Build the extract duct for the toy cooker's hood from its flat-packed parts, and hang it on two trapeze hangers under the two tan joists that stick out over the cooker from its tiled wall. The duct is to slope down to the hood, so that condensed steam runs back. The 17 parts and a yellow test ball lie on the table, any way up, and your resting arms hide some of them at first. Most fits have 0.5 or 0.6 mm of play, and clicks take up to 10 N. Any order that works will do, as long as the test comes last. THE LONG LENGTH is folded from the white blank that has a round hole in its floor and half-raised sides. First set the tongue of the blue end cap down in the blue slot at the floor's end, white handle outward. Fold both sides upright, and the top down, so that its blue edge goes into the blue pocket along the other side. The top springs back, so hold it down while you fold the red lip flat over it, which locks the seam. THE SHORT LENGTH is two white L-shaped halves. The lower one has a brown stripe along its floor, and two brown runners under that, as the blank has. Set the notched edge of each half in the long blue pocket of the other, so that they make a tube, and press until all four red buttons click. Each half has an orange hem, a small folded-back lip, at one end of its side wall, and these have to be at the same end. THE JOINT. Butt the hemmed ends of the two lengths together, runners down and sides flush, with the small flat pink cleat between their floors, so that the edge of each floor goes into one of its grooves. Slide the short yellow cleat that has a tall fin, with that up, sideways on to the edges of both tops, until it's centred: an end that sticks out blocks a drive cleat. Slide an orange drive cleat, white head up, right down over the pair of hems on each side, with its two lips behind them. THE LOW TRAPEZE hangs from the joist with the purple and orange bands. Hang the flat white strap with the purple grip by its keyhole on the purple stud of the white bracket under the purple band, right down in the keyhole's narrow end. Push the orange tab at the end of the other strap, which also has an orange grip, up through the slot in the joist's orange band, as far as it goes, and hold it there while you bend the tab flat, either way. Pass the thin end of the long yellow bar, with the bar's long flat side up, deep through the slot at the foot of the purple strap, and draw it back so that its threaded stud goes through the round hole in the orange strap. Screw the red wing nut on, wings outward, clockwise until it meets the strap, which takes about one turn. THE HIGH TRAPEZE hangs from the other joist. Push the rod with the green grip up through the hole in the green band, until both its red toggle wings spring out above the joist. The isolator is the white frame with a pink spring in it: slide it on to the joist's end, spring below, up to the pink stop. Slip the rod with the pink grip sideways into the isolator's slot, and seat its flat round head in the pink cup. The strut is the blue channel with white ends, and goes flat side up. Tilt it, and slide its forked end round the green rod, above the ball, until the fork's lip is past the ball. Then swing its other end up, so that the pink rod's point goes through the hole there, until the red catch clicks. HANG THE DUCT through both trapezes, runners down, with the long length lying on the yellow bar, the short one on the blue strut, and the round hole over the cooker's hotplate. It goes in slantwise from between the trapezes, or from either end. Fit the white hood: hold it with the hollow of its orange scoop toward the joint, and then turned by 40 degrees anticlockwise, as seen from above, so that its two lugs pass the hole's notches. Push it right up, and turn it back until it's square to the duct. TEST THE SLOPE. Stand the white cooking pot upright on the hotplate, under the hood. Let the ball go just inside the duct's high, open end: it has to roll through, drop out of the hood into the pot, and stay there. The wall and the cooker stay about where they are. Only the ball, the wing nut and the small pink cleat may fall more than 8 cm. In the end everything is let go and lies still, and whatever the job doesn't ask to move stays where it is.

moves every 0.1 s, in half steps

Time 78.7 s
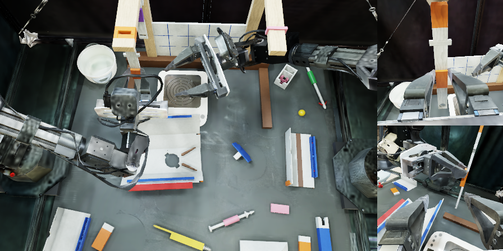C569 R488649333407500463463483591061 L469642340502500600600501498022

L502492499
L503494497
L503494497
L503494497
L502496499
L502496499
hold
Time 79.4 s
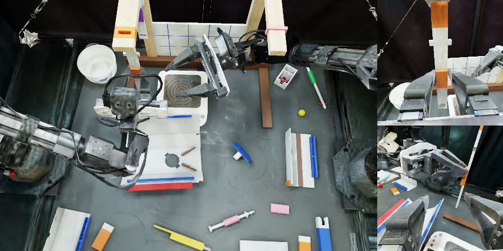C569 R488649333407500463463483591061 L469642339503500600600501497022

hold
hold
hold
hold
hold
L500500497
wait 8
L499498498
L499494498
L500494500
L500492500
